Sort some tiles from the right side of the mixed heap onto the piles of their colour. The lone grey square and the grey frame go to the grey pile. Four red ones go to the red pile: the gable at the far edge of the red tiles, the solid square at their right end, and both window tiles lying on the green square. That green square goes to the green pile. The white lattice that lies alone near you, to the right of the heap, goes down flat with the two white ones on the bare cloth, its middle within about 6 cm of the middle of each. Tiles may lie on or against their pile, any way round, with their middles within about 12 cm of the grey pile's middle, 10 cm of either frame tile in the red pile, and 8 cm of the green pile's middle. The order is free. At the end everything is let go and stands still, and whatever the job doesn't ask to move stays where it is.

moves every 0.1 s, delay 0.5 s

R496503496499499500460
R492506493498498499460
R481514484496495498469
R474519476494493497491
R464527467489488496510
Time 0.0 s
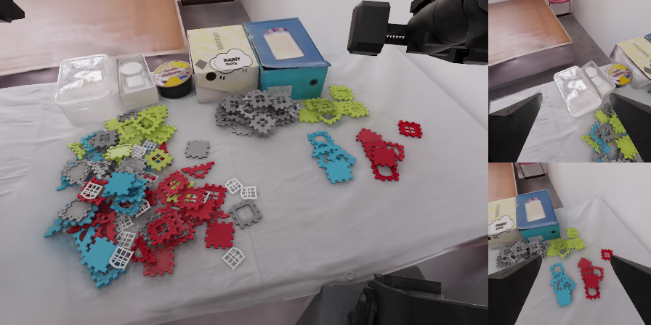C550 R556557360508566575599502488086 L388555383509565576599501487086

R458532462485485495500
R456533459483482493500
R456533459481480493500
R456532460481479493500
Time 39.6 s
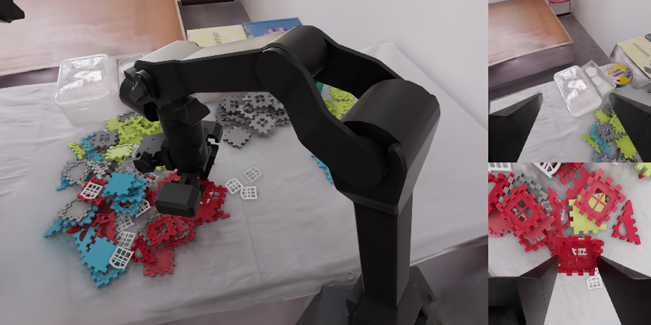C550 R479611328504600499520500598043 L388556383509565576599501487086

R566501519503536500490
R566500519502537500490
R566499519503538500490
R565500519503538500490
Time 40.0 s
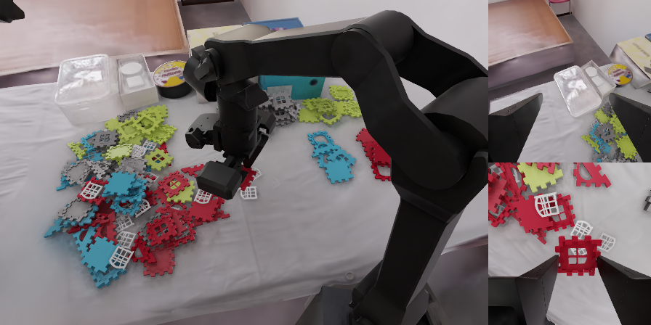C550 R502608335503600500552499585043 L388556383509565576599501487086

R566500519502536499490
R566499519502535499490
R566498519502532499490
R565499520502530499490
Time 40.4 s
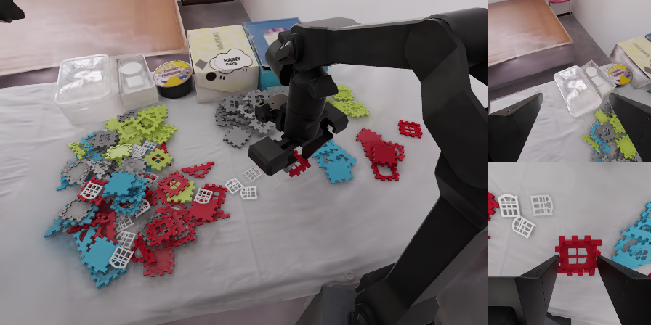C550 R528608343504600502587496549043 L388556383509565576599501487086

R558505517502523499490
R549512515501518499490
R529520509500510499490
R515523506500503499490
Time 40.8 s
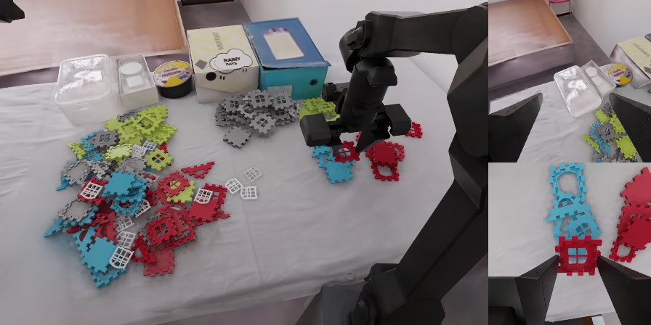C550 R554608351507600503600493501043 L388556383509565576599501487086

R504518502
R501511501
R501505500500500500517
R500502499500500500517
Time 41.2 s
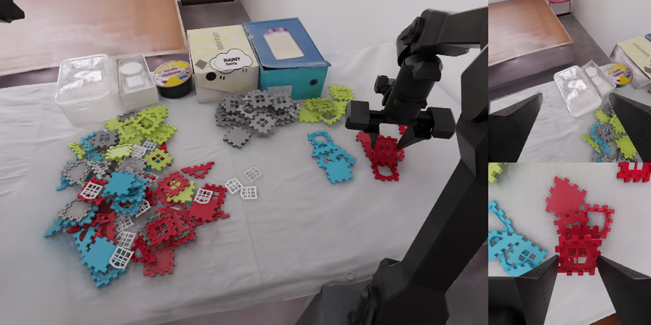C550 R573613357509600502597492475043 L388556383509565576599501487086

R500500500500500500513
hold
hold
hold
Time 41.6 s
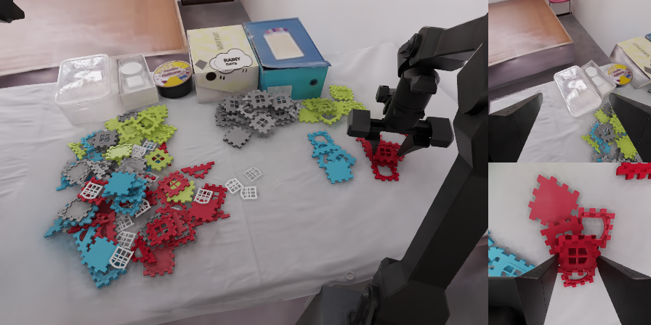C550 R574618357509600502597492476045 L388556383509565576599501487086

hold
hold
hold
hold
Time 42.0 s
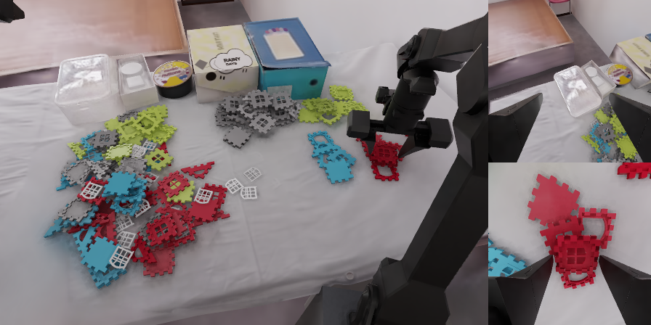C550 R574618357509600502597492476057 L388556383509565576599501487086

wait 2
R500494499
R500488500
R494479499500502501500
R488473497500503501500
R470480494501504501500
R457490492501505501500
R444499490500507502500
R437500490500508503500
R435500489500509503500
